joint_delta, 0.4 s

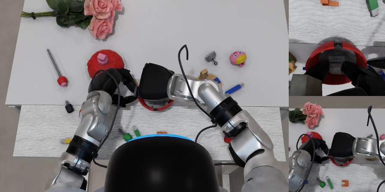R joints -51 -16 39 24 -80 -37 7, 304 14 50, 19 -5 -98, 2 100 -4, 20, tips -9 63 126, -12 90 123, -48 36 55. L joints -25 19 -21 6 29 31 -11, 310 76 37, -8 -71 -70, 100 -4 -7, 10, tips 16 76 121, 16 92 126, 51 47 52. Camera -1 2 845, 35 5 -93, -1 -100 -6

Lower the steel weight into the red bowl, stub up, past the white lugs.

R500500500505504497510480i500501500 L500500500500500500500505t500500500i500500500
